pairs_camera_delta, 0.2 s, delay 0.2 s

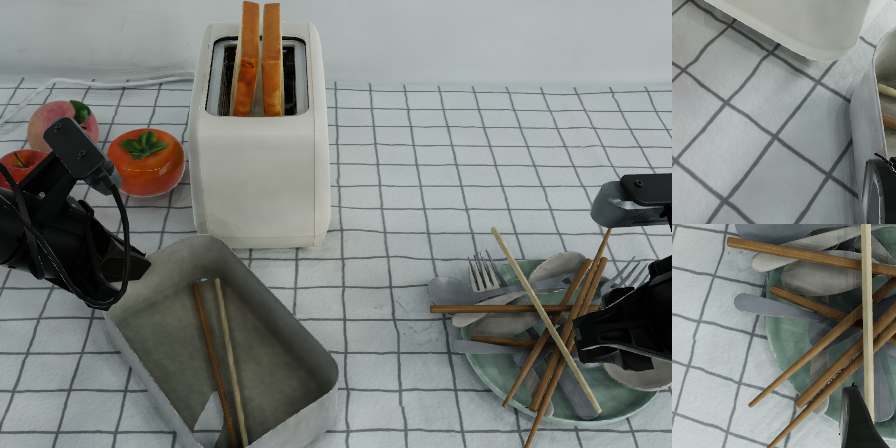R 202 89 530, -31 36 88, 94 -5 35, 22. L -183 36 634, 51 27 82, 62 54 -57, 2. Camera 520, 2 -73 -68

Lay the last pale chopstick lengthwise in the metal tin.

R: position x=-3 y=+19 z=+25 rotation rx=-0.4 ry=+0.4 rz=+0.0 grip=+1 | L: position x=+0 y=+0 z=+0 grip=-2
